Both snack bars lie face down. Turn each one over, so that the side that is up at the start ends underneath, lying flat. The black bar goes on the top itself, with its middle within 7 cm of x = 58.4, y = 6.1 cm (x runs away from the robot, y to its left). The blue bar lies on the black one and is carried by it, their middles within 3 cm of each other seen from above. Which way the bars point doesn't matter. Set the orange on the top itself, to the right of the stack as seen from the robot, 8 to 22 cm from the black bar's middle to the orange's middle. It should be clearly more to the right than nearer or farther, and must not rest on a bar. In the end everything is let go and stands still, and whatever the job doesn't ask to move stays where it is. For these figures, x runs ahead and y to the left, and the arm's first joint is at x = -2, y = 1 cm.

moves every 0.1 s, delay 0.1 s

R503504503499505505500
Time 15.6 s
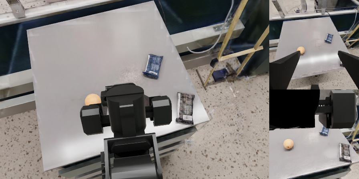C565 R494622301490566574599500513087

R506507506498510510500
R513516513497520521500
R519522517496528529500
R526528519495536536500
R529530519495540539500
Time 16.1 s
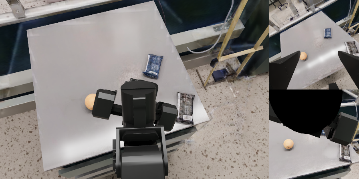C565 R502631307494568573589536474087

R531532517496541540500
R531533515496542540500
R532534511497542540500
R533535508498542540500
R534534505500543540500
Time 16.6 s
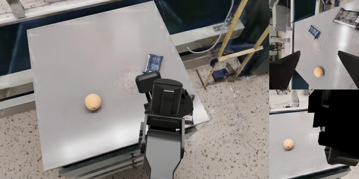C565 R517648313501571571509570429087

R534534503500543540500
R533534500501543539500
R533534497501543539500
R533534493502544539500
R532533492503544539500
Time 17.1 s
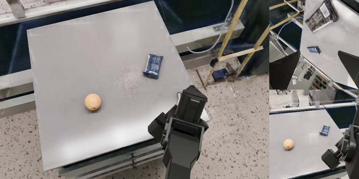C565 R533665312507573568420544460087

R530531490504541536500
R526528489504538533500
R518519491503527523500
R511513494502518515500
R505505498501507506500
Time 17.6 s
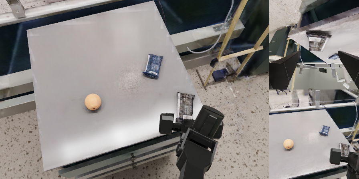C565 R544677308511574567401501515087

R502502499500503502500
hold
hold
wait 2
R500502502
R501505503
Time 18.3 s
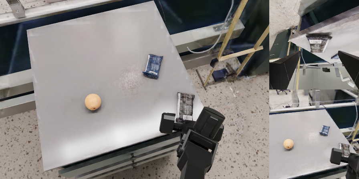C565 R545678308511574566402499517087

R500511506
R501516508
R500518509
R501517508499499500500
R501514505
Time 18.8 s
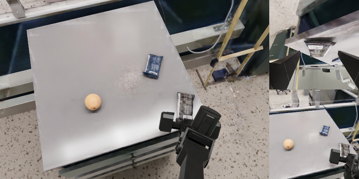C565 R545685311511574566401499517087

R501510504
R500506502501500500495
R500503502501501500495
R500501501500501500492
R500501500499500501492
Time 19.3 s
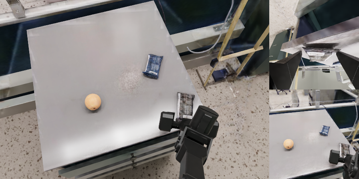C565 R545688312511574566401499517079

R500501499500500501495
R500500500500500500492
R500501499500500500492
R500500500500500500492
R499501500500500500492
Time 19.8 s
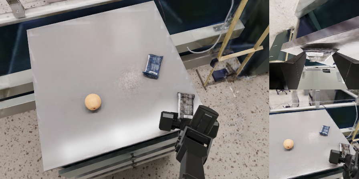C565 R545688312510574566401499517063

R499500500500500500492
R500500499500500500492
R500500500500500500495
R500500500500500500492
R500500500500500500492
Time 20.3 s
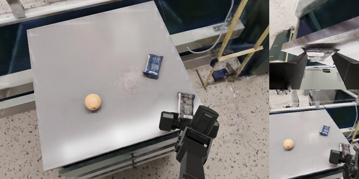C565 R546688312511574566402499518051

R500500500500500500495
R500500500500500500492
R500500500500500500495
R500496500500500500495
R500492500500500500495
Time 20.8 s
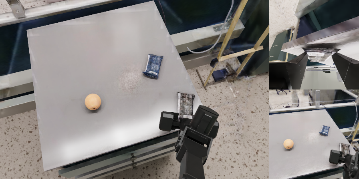C565 R545688312511574566402499517050

R499483505500497497507
R499474509501494494500
R495469521502484483500
R492468530503476474500
R485467541505468464500
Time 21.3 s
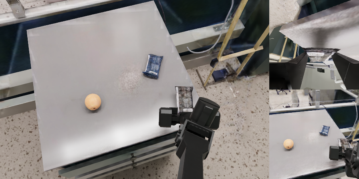C565 R543677319511571569402518497050

R482469546505464459500
R476472548506464455500
R473475547506465454500
R469481545507468454500
R466484543508469454500
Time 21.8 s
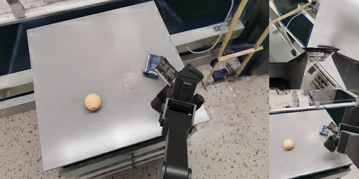C565 R531665342509555583458578453050

R463488539509471453500
R460489537509473453500
R457491533510476452500
R455492531511478452500
R452498527512481452500
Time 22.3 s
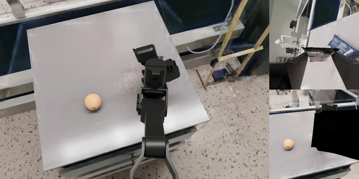C565 R510662360503535594549581468050

R451501525513482453500
R450508520514485453500
R448511516515486453500
R455513510514491460500
R462514505512493467500
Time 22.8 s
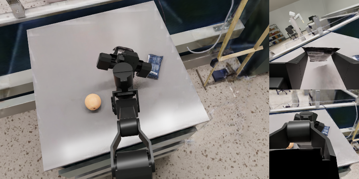C565 R485667369493514599598521504050

R476513502508496479500
R487513500505498488500
R496513496502500496500
R500513494
R502514491
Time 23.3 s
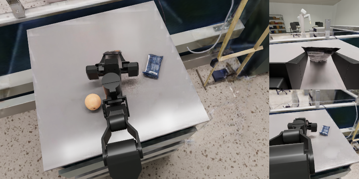C565 R478673368491506599600501509050

R501516490
R501515492
R501510494
R501504497500500499537
R500501499500500499537
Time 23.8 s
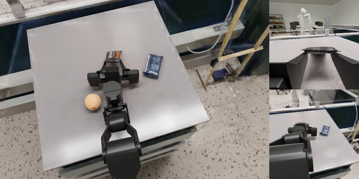C565 R479679365491507599600501509061

R500500501501500500525
R501499501
R500498501
hold
hold
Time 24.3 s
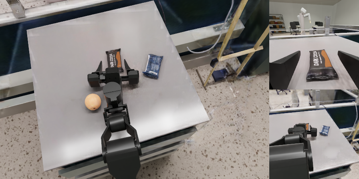C565 R479679365491507599600501509086

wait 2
R501495500
R501491500
R501480501499500498500
R501474502499500496500
R506469504497501485500
